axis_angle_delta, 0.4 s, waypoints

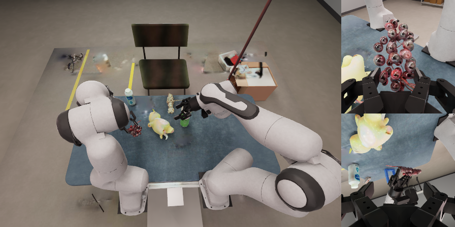R 332 -27 324, -2 79 -61, -94 19 28, 85. L 317 247 182, -61 -58 -54, -66 75 -6, 56. Camera -134 31 1109, 51 -3 -86, -5 -100 0

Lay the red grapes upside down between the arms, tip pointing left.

right position: 2.0 2.0 1.4; rotation: 0.89 0.27 -0.38 18.0
left position: 1.3 -3.6 5.4; rotation: -0.32 0.66 0.68 25.7; gripper: 1.6
